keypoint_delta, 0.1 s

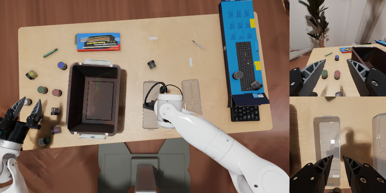R 72 821 27, -5 99 10, 100 5 -2, 30. L -421 699 44, 18 33 93, 98 -6 -18, 55. Camera 875, 1 100 9, 100 -1 0

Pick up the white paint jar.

R501467504441481508478508501 L454524499484530493491530483
